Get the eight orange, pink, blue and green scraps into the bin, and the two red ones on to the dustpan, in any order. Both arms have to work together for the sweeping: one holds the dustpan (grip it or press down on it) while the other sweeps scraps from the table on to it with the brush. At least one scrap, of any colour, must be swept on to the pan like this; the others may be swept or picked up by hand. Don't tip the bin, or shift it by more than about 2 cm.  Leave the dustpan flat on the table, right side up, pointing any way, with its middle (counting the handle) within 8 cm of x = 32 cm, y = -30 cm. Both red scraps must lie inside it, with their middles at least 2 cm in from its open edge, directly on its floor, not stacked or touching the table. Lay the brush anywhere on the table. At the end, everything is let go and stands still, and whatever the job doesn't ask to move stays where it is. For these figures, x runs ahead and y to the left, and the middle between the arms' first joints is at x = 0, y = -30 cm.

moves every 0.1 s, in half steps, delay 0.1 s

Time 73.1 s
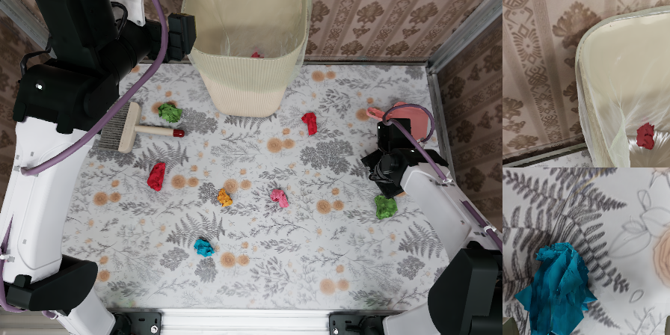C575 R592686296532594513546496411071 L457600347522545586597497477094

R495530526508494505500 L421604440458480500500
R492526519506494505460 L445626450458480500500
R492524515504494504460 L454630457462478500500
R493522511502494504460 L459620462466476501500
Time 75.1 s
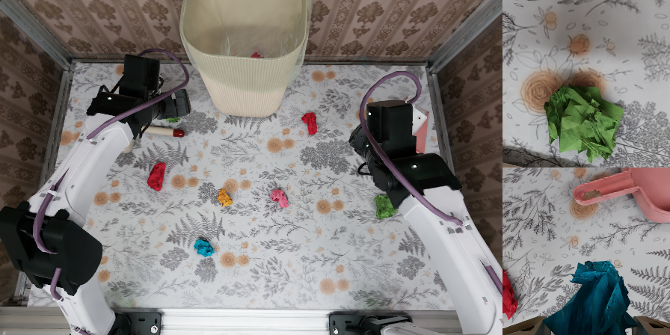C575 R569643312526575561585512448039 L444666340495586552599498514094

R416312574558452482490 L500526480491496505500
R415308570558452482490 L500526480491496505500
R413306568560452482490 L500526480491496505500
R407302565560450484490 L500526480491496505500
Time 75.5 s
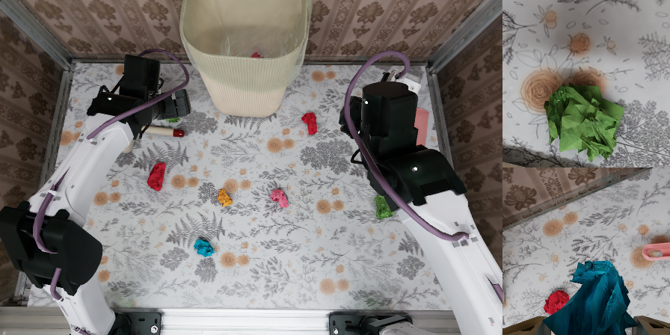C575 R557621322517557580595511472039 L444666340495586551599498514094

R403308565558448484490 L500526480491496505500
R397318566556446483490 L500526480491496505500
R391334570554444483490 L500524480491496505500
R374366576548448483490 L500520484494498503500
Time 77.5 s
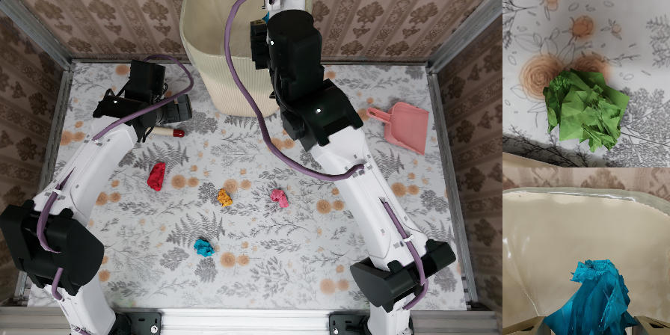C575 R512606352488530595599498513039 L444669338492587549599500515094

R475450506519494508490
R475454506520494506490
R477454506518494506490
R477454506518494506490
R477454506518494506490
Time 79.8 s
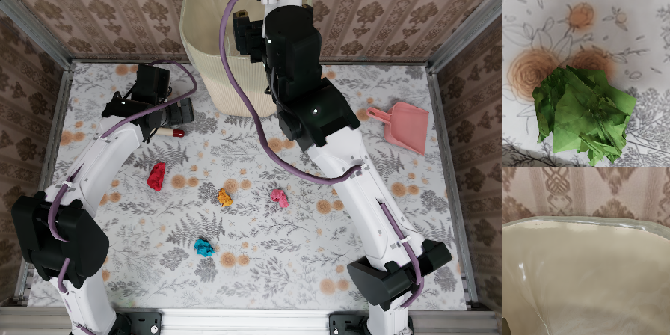C575 R509600352486522597599500515080 L444681340492589546599501515094

R551496451492500501500 L492554537508500499500
R582494418482502500500 L493524533510500499500
R605454394483502504500 L493512529512500497500
R624436383485504509500 L494520524508502499460
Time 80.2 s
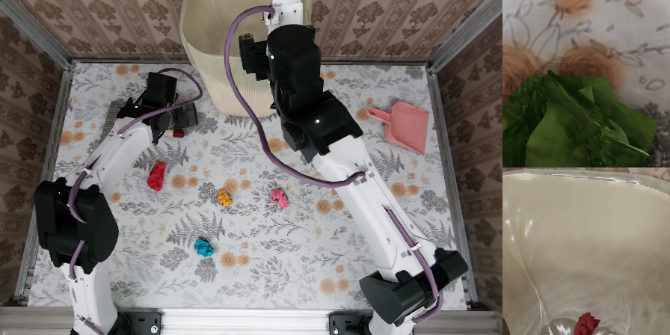C575 R516607345487532594599497515080 L444688342491589546599501516094

R626454378481506508500 L492526519508502499460
R616504381473504505500 L491526513504500500460
R604548385466502503500 L489526509502500500460
R597584391462502502510 L488524503500500500460
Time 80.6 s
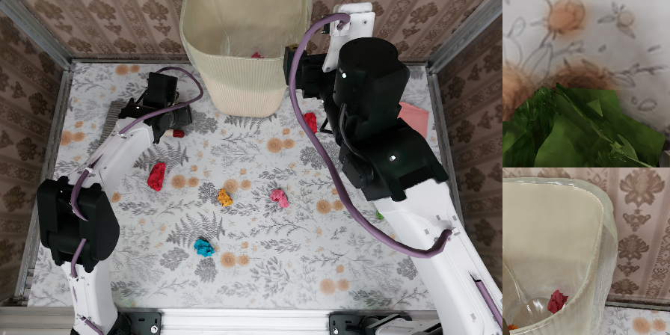C575 R535600329491537593600499510080 L445688344492587549599500516054

R595592391460502502510 L490524503500502500460
R591594392464502502505 L490526503500502500460
R585590394465502505500 L490526503
R583592393467502505500 L488488501502504500490
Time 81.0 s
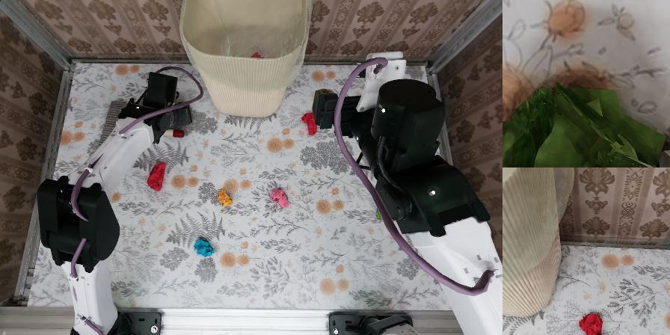C575 R552617314496554584600499505089 L445688344492587549599500516054

R578594395467500505500 L488452501504506500490
R579598393467500505500 L486406499514512499490
R577598393468500503500 L484360498522518496490
R575598393468498503500 L482316500535524495490
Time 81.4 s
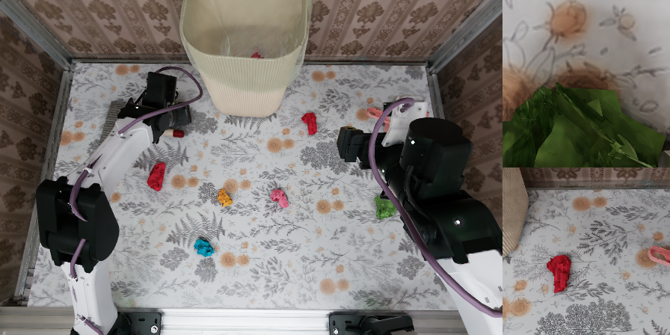C575 R565630303499564577600500501089 L444684343492586550599501513054

R571598392468498503500 L485294505543528492490
R569598392466498503500 L493298505545530492490
R567600392466496503500 L501314506543532492490
R565602392465496505500 L510326505543534492490
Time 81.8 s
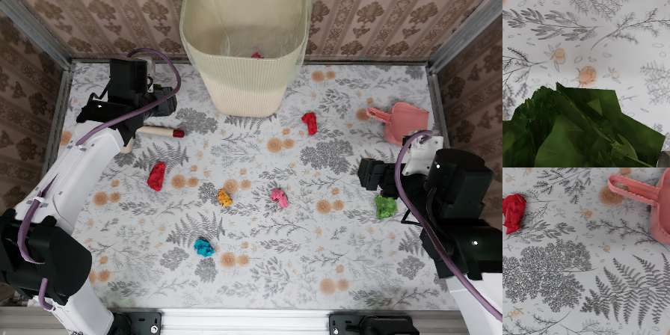C575 R579644290503574567600498497089 L441656344499576565600497504054

R563606390465496505500 L516326504543536492490
R550606396469496505500 L522316506545536492490
R542604404471494505500 L527304509549536493490
R519588426479492506500 L533288511553534491490
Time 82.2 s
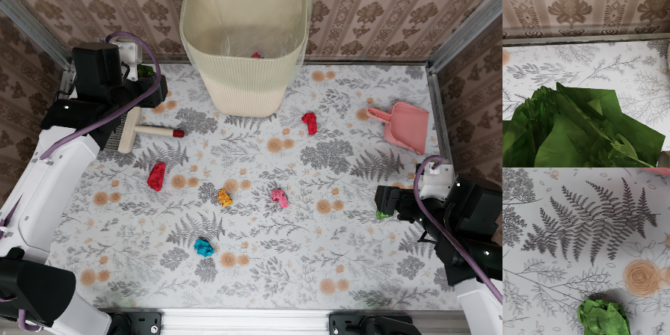C575 R592662275506585552600497494089 L443636345512565575599494489054

R507570450489492507500 L535278507555534491490
R493542473497492508500 L534276501555534491490
R490524483499494508500 L532278497553536493490
R489514487499496508500 L543290492551536495490
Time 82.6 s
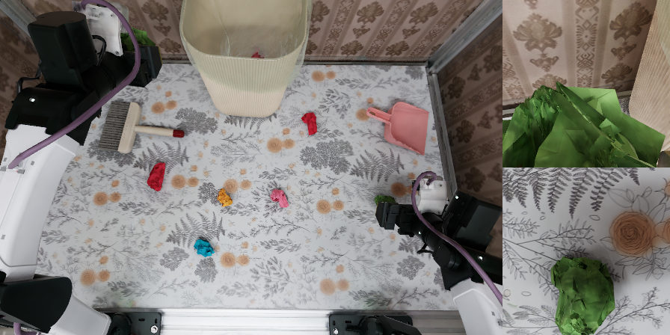C575 R594667273505586551600496497089 L447613348522549584597494478054

R487514485497498508500 L555302491549534495490
R488516481495498510500 L590360501543534496490
R488516479495498510500 L623424514534532497490
R488516479495498510500 L648508528520528500490
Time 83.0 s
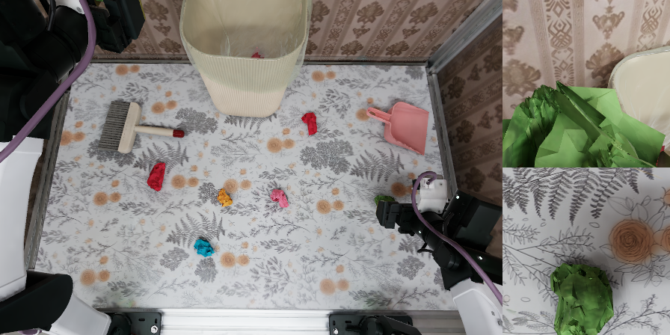C575 R594667273505586552600496498089 L458587348535528590593497465054

R488516479495498510500 L655546535516522502490
R488516479495500510500 L637548535516512500490
R488516479495500510500 L619538536518504500490
R488516479495500510500 L591524535518500498490
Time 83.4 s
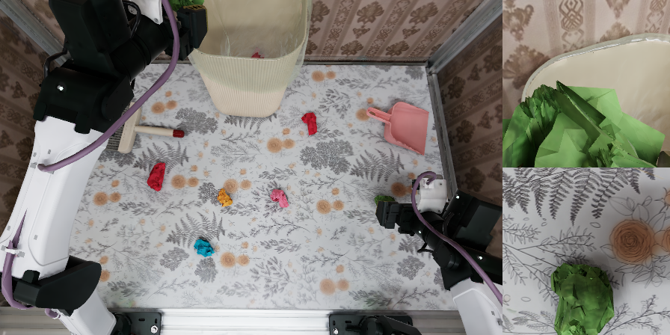C575 R594667273505586552600496498089 L482600352542529586590498456054

R488516479495500510500 L571516533518498496490
R488516479495500510500 L538484524519498494490
R488516479495500510500 L515454515521498492490
R490514481495500508500 L503436508523498490490
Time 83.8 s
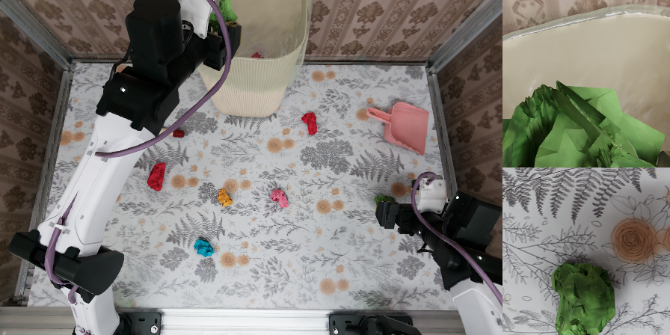C575 R593669272503586551600498498089 L488607355541531586590500457054

R491508485497500506500 L503438506521500490490
R493502489 L504450504519500492490
R495500491 L504452504517502494490
R497498492 L506452503517502494490
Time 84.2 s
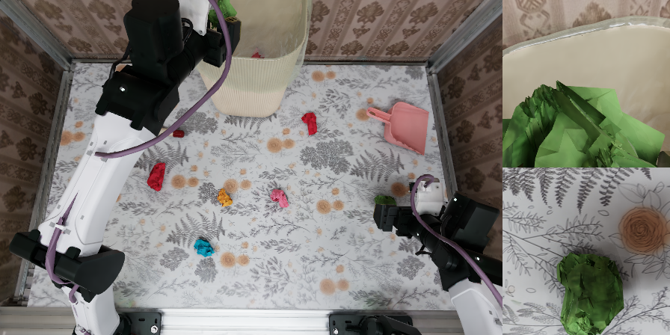C575 R592669272502587550600499498089 L488606355541529587591500458054

R497498492 L506452503517502494490
R497498492 L506456503517502494490
R497498492 L506456503517502494490
R497498492 L506456503517502494490
R499498492 L506456503517502494490
R499498494 L506456503517502494490
